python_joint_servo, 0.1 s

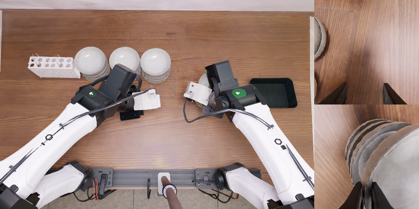R joints 16 75 55 -54 9 -56, 267 -197 134, 31 -7 -95, 90 -30 32, 10. L joints -32 79 56 -42 14 49, 247 47 140, 22 -42 -88, -97 -15 -17, 37. Camera 59 -4 785, 28 -1 -96, 1 -100 1
right.servo_j([0.276, 1.309, 0.966, -0.945, 0.162, -0.985])
right.gripper.move(0.010)
left.servo_j([-0.555, 1.376, 0.979, -0.741, 0.236, 0.855])
left.gripper.move(0.037)

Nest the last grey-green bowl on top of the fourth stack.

right.servo_j([0.276, 1.328, 0.934, -0.919, 0.163, -0.993])
right.gripper.move(0.000)
left.gripper.move(0.038)
